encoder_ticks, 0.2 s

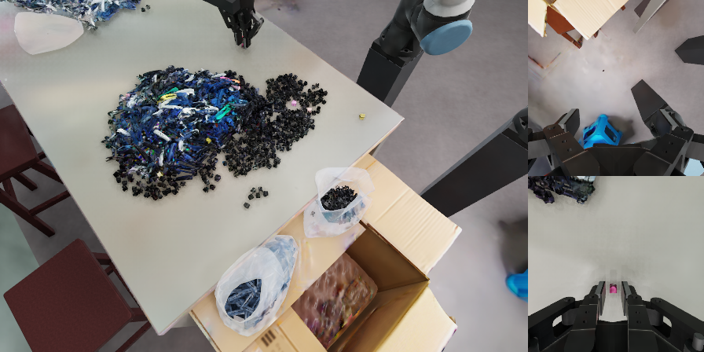R joints -216 -76 102 -116 -90 -49, 528 -470 27, 0 0 -100, 23 -97 0, 19. L joints -205 -114 98 -72 -90 18, 326 247 284, -2 0 -100, -68 -73 1, 85. Camera 938 85 552, -30 -34 -89, -75 66 0
-412,1183,3206,731,1024,1486,19,-279,748,3157,1224,1021,2257,85

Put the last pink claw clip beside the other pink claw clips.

-400,1162,3187,769,1023,1498,19,-279,748,3157,1224,1021,2257,85
